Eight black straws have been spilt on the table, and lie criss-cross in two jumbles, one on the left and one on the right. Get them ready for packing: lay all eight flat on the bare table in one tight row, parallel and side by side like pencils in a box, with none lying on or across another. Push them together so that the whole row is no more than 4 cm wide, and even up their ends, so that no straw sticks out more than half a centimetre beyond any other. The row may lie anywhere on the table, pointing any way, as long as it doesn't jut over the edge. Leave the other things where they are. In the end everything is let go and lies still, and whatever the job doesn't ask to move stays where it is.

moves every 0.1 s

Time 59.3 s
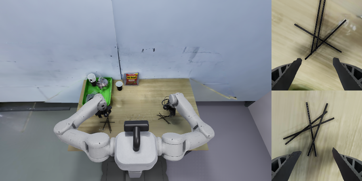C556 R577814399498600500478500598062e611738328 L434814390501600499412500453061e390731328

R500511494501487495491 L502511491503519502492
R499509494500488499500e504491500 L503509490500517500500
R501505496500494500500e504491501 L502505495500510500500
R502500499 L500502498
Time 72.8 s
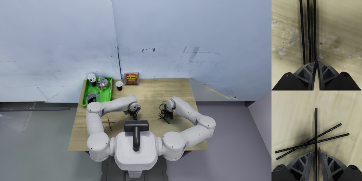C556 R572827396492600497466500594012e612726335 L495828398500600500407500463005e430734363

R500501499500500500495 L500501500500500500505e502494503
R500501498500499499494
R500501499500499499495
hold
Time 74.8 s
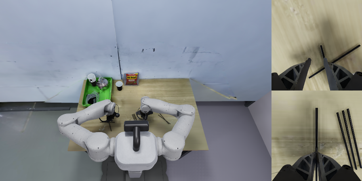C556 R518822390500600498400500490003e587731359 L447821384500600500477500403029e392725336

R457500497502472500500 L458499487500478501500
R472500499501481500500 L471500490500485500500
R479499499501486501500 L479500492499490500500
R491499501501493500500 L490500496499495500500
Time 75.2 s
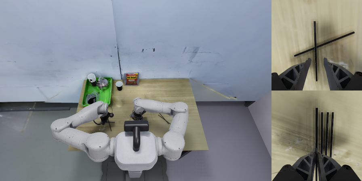C556 R507822389500600500407500464003e578732364 L436821381500600500497500400029e387723327

R497499500 L497500499
hold
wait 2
R501506502 L499507500500499498494
R501512503500501500500 L500514500500499496494
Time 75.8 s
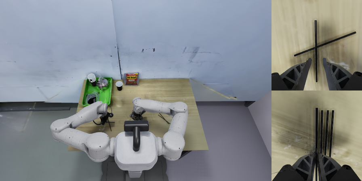C556 R507823390500600500407500464003e577732364 L436822382503600500498500400026e387724327

R501515500 L498516499500500497488
R501514499 L499515499500500498490
R500509499 L501510499500500499494
R500505498 L501505498
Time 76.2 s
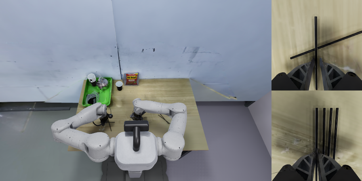C556 R507827390500600500407501464003e576734364 L435827381505600500498500400014e388725326

R499502499500500501514 L501502499499500500492
R499502499499500501505 L500501499499500500495
L500501499500500500494
L500500499500501500495
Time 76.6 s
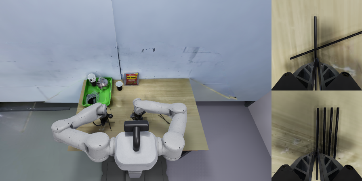C556 R508828390500600500407500464007e577734364 L435827382505600500498500400004e388725327

R499500498
R499500498
hold
L500500499500500500504
R499498499 L500498499
R499495499 L500495500
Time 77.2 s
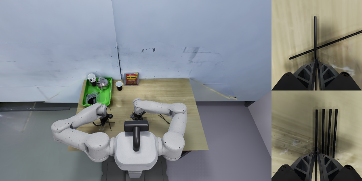C556 R507827389500600499407499464007e577734364 L435827381505600500498500400003e388725327

R506490502 L507490501500504500500
R512486506501499500500 L514486502500507500500
R522487509501498500523 L527487504500513500500
R528489509501497500523 L535490505500518501500
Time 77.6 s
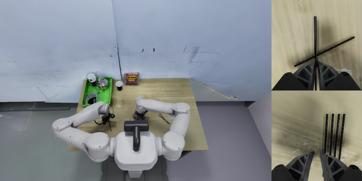C556 R514823391500600499407499462022e583731362 L442822381504600498484499401003e390725331

R541492513501495500513 L550494507501526501500
R550495515501494500500 L560497507501531501500
R559497517501495499500 L570498507501535500500e536517543
R561497517500494500500e532485480 L574499509501538500500e544517545
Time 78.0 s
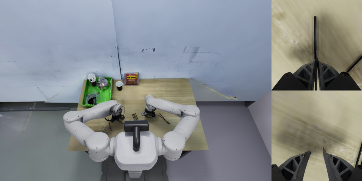C556 R535822396499600499412499453028e595726355 L466821384502600498442499419003e401729345

R559497517501494500500e525474486 L573501507501536500500
R559498516501495499500 L567501506502533501500
R548498512500496499500 L554500506501527501500
R541498511500498498500 L544499505501521500500
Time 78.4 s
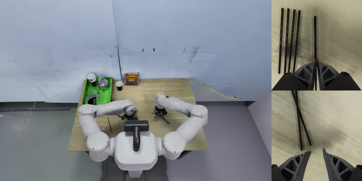C556 R555821401499600499415499447028e603717351 L490822385500600499412500452003e419733359

R528499508501498499500 L530499504501515500500
R521499507501498499500 L522499502501511500500e521492513
R510500504e499490502 L510500502501505501500e512492508
R504499503e497491504 L503499503
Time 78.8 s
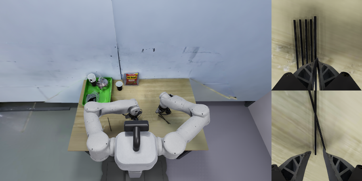C556 R562821402500600499417499445028e604713350 L497822386500600500407500463003e426731363

R502499502
hold
hold
hold
hold
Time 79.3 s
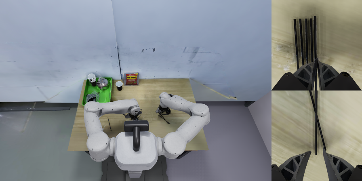C556 R562821402500600499417500445028e603713350 L498822386500600500407500463003e426731363

hold
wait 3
R499507500498500499494 L499506499
R499514501496500497494 L499512499
R500518499496500497488 L499515497
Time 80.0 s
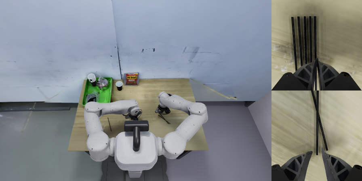C556 R562824403502600497417500444022e600713353 L497824386499600501407500463003e427732363

R500517498497500499490e485496514 L500514497
R501511498499500499494e487490511 L500509498
R504503500 L501504499e502496502
R503502499500500499491 L501502499500500499514e502495503
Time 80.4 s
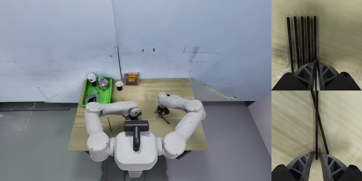C556 R562828403503600496417500444012e596712357 L497828386500600500407500463005e427733363

R501502498499500500494 L501500501500500500505
R502502498499500500494
R502502499500500499495
R502502499
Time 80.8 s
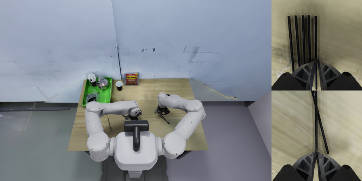C556 R562828404503600496417500445003e596712357 L497828386500600500407500463007e428732363

R501502498
R501502497
R501502497
R501499497499500500504 L500497500
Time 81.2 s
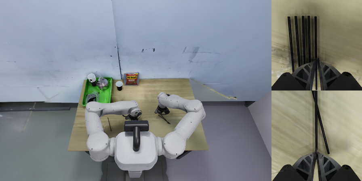C556 R562828404503600496417500444003e596711357 L497828386500600500407499463007e428732363

R501496497 L500495500
R492490497499501500500e492483506 L492491499
R483485499500502501500e488477509 L484487498
R471485501502502500500 L469488496500500500523
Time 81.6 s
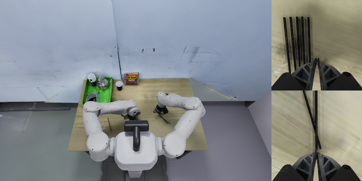C556 R557824403503600495415500447003e592707360 L493824385500600500407499464011e422729361

R461489499502504500500 L459490494500500499523
R440493497501505501500 L442494493501500500513
R429496498501506502500e460497522 L432496491501501500500
R424499496502506502500e454501521 L426498489
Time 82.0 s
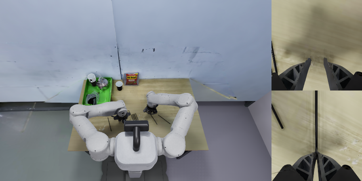C556 R533822402501600497411500455003e581706366 L469821382500600500406500466029e405724351

R429501497502507500500 L426499489500500500500
R438501496501505501500 L437499490
R448500497501504501500 L448499492
R465500499501504501500 L465499495
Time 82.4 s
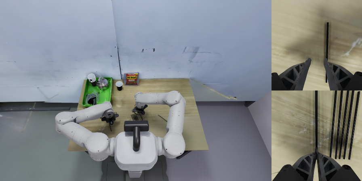C556 R510822401501600499407500462003e565708372 L446821379500600500406500467029e391719337

R474500499e487509502 L475499496500500500500e489500480
R488500500e495508501 L489499498e494503488
R493500498 L496501498
hold
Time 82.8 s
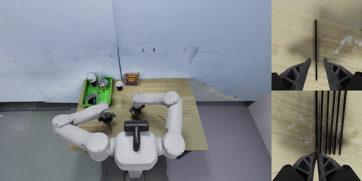C556 R505822401500600500407500463003e563710372 L442821378500600500406500467029e389719332

hold
hold
hold
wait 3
R500506501 L500507500500500500494
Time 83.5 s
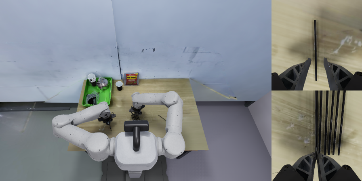C556 R505822401500600500407500463003e562710372 L441821378500600500406500467028e389719332

R501512503500501500500 L500514500500500500494
R500514502 L500517499500500501488
R501513501 L500516499500500501490
R501509500 L501511499499500500494
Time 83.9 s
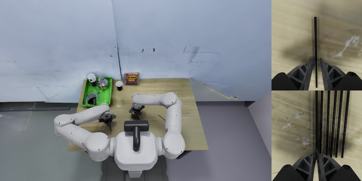C556 R505827402500600499407499464003e561713373 L441827378500600500405500467015e390721334

R501505500 L500506499
R500502500500500500514 L501502499500500500492
R500501500500500500505 L500501499500500500495
L500501499500500500494
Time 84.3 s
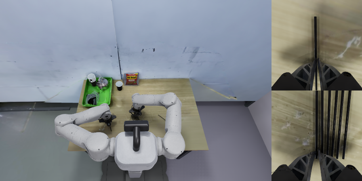C556 R505827402500600499407499464008e561714373 L442828378500600500405500467005e390721334

L500501499500500500495
hold
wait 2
L500501499500499500504
R501498500 L500498499
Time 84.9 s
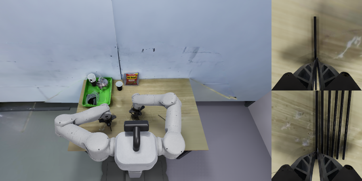C556 R505828402500600499407499464006e561714372 L442828378500600500406500467003e390721334

R501496500 L500495499
R508490499500499500500 L505489501
R515486499501497500500 L511485504
R526487498501494499523 L522485507
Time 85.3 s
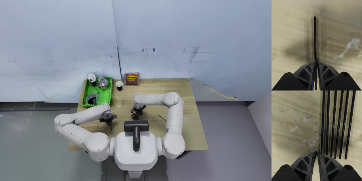C556 R509824401500600500408500461011e566711371 L445824378500600500406499466003e391721335

R534489494500492500523 L530488507
R549493492500490500514e545492487 L543492508
R560496490500488500500 L551496509500499500500
R567497487499487500500 L559498510e533520534
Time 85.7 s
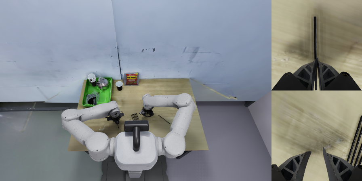C556 R530822398500600500416500446029e583707365 L462821381499600500406499465003e399724345

R571497486499485500500 L563500510e539522534
R569498487499486500500 L563501508500500499500
R564498488499488500500 L558501508
R552497491500490500500e523483478 L547500507500500499500
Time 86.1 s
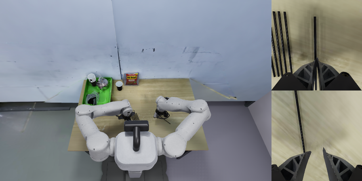C556 R557822393499600499429499430029e601704353 L485822384500600500407500464003e415730357

R542498492500493500500e513481484 L538500505
R530497496500494499500 L526500503
R522498497500496499500 L520499502e518495511
R510498500 L510499502e510493508
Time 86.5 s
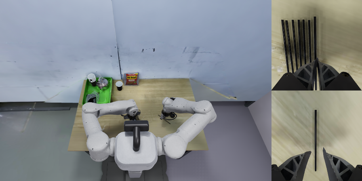C556 R568821391500600499434500425029e604699349 L494822384500600499407500464003e423732361

R503499500 L503498503
hold
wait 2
R499506501501500501494 L499505500500499500500
R499513501501500501494 L498512499
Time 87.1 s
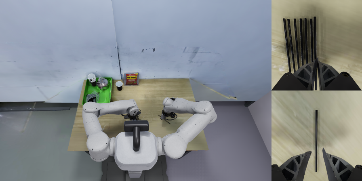C556 R569823391499600500434500425026e604700349 L495823385500600500407500463003e424731362

R501516500500500500488 L498515498
R500515500500500499489e491503510 L499513498
R500509501500500499493e492500508 L500508499
R502505499 L500504499
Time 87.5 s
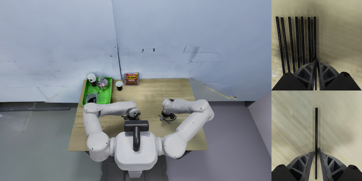C556 R569827391500600500435500424014e602701351 L495827385500600500407500463003e425733361

R502503499500500500492 L500502500500500500514e502495503
R501502499500500500495 L500501500500500500505e502495503
R501501499500500500494 L499499502
R501501499500500500495
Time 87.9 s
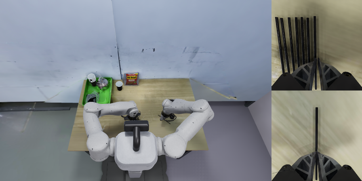C556 R569828391499600500435500424004e602701351 L495828384500600500407500463007e425732362

hold
R502501499
R502501499
hold
R502498499500500500504 L500498500
R502496499 L500496500
R492490500499503500500e496492502 L493490500
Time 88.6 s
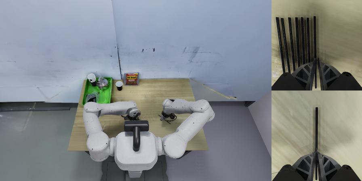C556 R568827391499600500434499425003e602701351 L494826384500600500407500463007e424731362

R484486500499504499500e493490505 L485485499
R469486501500506499500 L472482499500499500540
R457489500501509500500 L462482498500500500540
R440494498500512501500 L447483498500500500540
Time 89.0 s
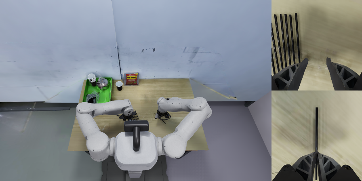C556 R555822391500600500424500435003e597700356 L482820383500600499407500464046e413726357

R430498496499515501500e463506528 L437484497500499500540
R424500498500515501500e455508531 L432485497501499501529
R426501500500515499500 L433485496501499500513
R437501499500513500500 L443488497
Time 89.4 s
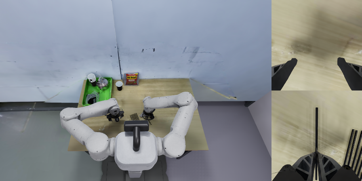C556 R525822391500600499411500454003e580703367 L456814382500600500407500464081e396719343

R448501500500510500500 L452490498
R465501500500508500500e479513508 L467493498
R474500500501505501500e487512504 L477495499
R488501499 L490498499
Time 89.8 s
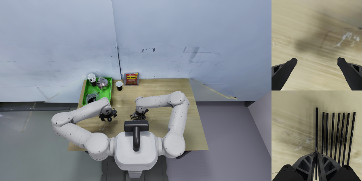C556 R512822391500600500407500464003e571707370 L444811382500600500407500463081e389716334

R495500500 L497499500
hold
hold
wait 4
R500506500
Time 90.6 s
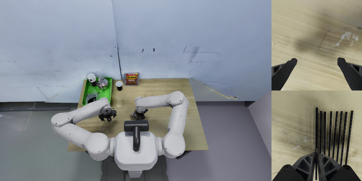C556 R511822391500600500407500464003e571707371 L444811382500600500407500463081e389715333

R501512501
R501514501
R502514501
R502509501
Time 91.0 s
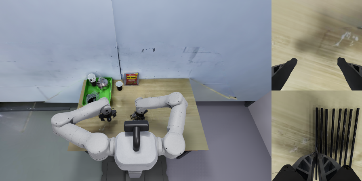C556 R511826392499600500407500464003e569710371 L444811382500600500407500463081e389715333

R502505500
R501502500500500500514
R501502500500500500505
hold
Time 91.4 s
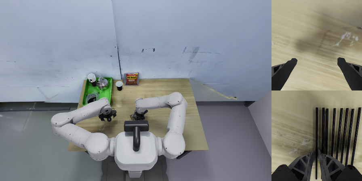C556 R511827392499600500407499464011e569711371 L444811382500600500407500463081e389715333

hold
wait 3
R500498500
R500496500
R498490499
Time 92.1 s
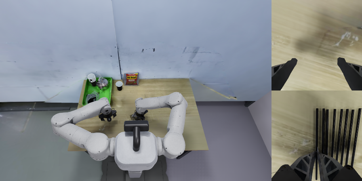C556 R512827391500600500407500464007e569710371 L444811382500600500407500463081e389715333

R496486498
R490487496500500500540
R487489494500500500540
R484493492500499500540
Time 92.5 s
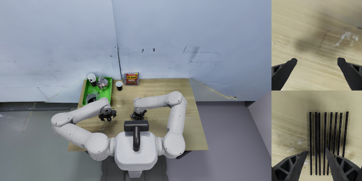C556 R509823390500600499407500464039e568708371 L444811382500600500407500463081e389715333

R484497492500499500540
R488499494500500501530e497506501
R492499495500500501514e500506500
R496499497
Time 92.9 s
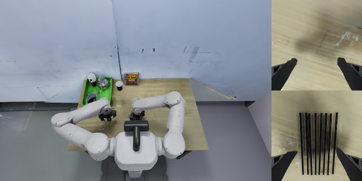C556 R504823387500600500407500464080e566710372 L444811382500600500407500463081e389715333

R498499499
hold
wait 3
R499504499
R499510499
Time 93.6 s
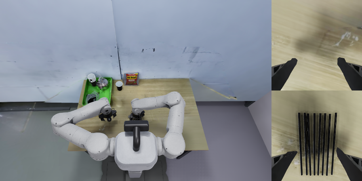C556 R504824387500600500407499464080e566710372 L444811382500600500407500463081e389715333

R499512499
R501512500
R501508500
R501504500
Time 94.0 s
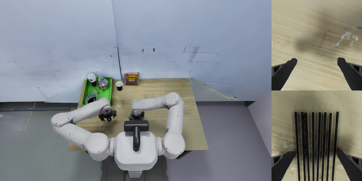C556 R504827387500600499407499464080e565713372 L444811382500600500407500463081e389715333

R500502500500500499494
R501501500500500499494
R501501500500501500488
R502501500500501500488
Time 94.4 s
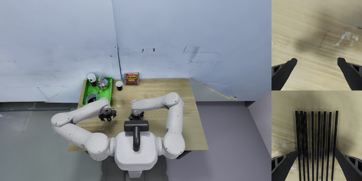C556 R503827387500600500407500464069e564713372 L444811382500600500407500463081e389715333

R502501500500500500488
R501500499500500500488
R501500499500500500488
R501500499500500500488
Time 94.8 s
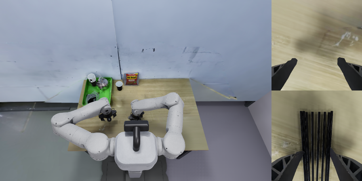C556 R503827387500600500407500464054e565713372 L444811382500600500407500463081e389715333

R501500500500500500488
R501501500500500499488
R501501500500500499488
R501500500500500500492
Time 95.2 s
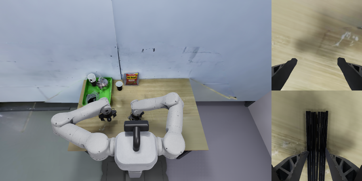C556 R503827387500600500407500463036e564713372 L444811382500600500407500463081e389715333

R502500500
hold
hold
hold
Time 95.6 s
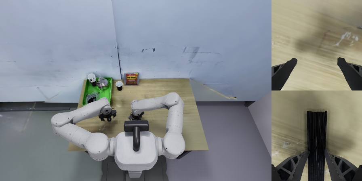C556 R503827387500600500407500464034e565713372 L444811382500600500407500463081e389715333

R501499500500500500515
R501498500500500500515
R500491502500500500540
R500483503500501500534
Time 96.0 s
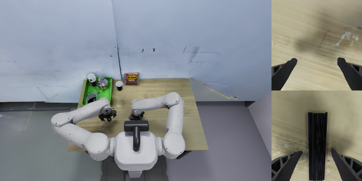C556 R504826387500600500407500464060e565712372 L444811382500600500407500463081e389715333

R496474509500500500521
R494469513500500500505
R492470517
R492474519e499492500
